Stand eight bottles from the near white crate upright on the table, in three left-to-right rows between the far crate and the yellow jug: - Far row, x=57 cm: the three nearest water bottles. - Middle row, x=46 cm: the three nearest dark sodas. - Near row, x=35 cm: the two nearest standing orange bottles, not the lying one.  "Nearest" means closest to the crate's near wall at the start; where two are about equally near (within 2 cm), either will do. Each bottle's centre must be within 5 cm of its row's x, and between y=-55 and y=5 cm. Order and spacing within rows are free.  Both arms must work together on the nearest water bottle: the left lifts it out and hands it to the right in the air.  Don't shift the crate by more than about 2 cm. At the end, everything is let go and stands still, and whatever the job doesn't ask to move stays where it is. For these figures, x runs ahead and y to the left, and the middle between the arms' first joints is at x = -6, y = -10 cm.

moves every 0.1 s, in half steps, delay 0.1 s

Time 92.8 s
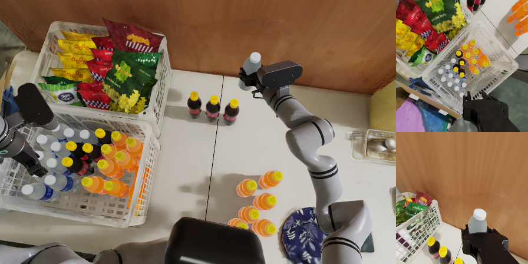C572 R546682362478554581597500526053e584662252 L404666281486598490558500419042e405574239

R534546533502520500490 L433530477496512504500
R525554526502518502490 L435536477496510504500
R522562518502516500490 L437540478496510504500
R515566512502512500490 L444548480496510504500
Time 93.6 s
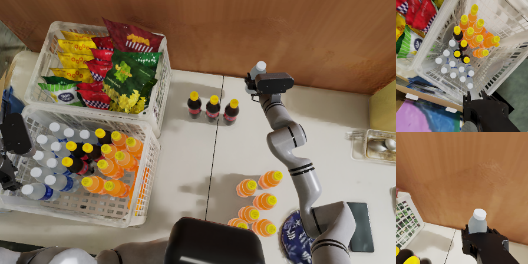C572 R556708369493554584600500509053e578666250 L382684275479597491544501410042e404574240

R509562507 L476564484
R500538504 L487544487
R494526505 L493536489
R490524505 L493538493
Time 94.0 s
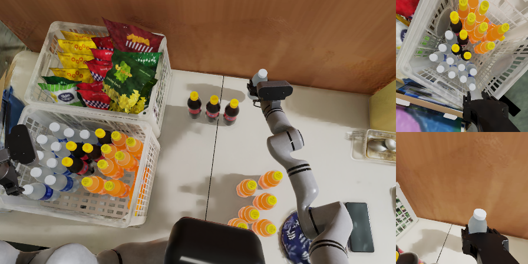C572 R558718370493554584600500508053e576667249 L378694274478597491543501410042e404576245

R492528503 L493536491e506508536
R492520505 L495530492e507506531
R492510505 L500518504
R492508503 L500512502
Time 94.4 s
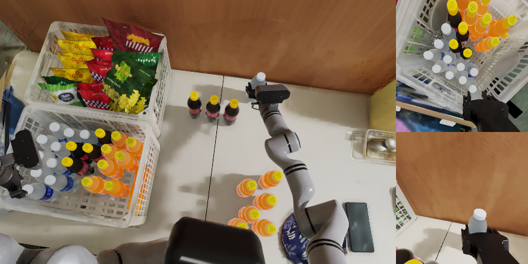C572 R559725369493554584600500508053e574667250 L378700273479597491543501410042e405577250

R492506505 L497508492
R492508505 L497506494
R492506505 L500506496
R492508503 L498506496
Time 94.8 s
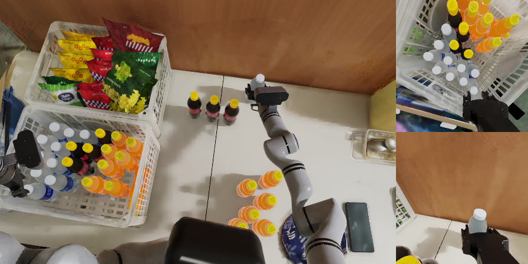C572 R559727369493554584600500508053e573667251 L377701273479597491543501410042e405578251

R492502505 L497504494
R494502503 L497502494
R496502500 L499502494
L499502494
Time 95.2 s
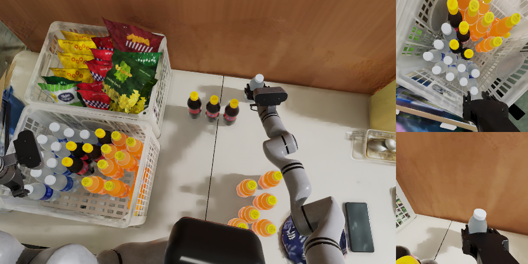C572 R558728370493553584600500509053e573666251 L377701273479597491543501410042e405578252

R496500498 L499502494
R496500498 L499502494
L499502494
hold
hold
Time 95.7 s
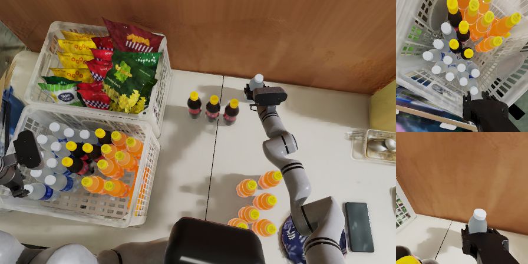C572 R558728370492553584600500509053e572666251 L377701272479597490543500410042e405578252

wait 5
L496518498
L494532497
L493528495
L494524497
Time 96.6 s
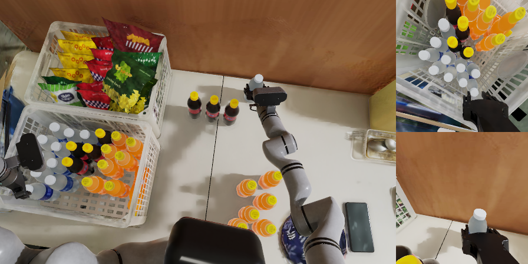C572 R557728370492553584600500509053e572666251 L377706271479597490543500410042e405580255

L492522499
L494520497
L496516498
L496514498
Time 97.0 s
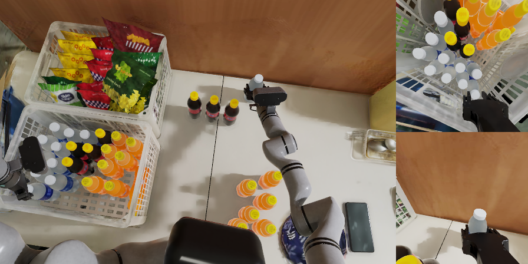C572 R557728370492553584600500509053e572666251 L376709271479597490543500410042e404582257

L494514501
L494514499
L496512500
L498506502
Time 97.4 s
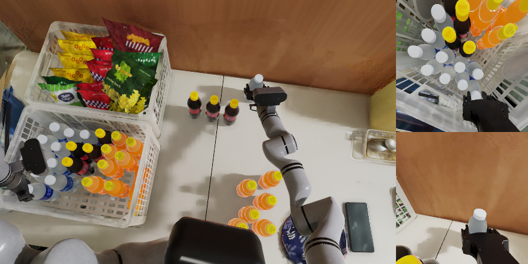C572 R557728370492553584600500509053e572666251 L375712270479597490543500410042e404584259

L498502504
L498500504
hold
L500500504
L500500504
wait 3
L500498502500502500460
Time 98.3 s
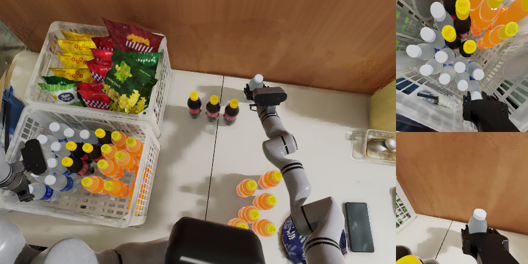C572 R557728370492553584600500509053e572666251 L375713270479597490543500410042e404585260

L500500502500502500460
L500500500500500500470
L500500500500500500471
L500500500500500500471
L500500500500500500471
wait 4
R500500500500500500514 L500480500
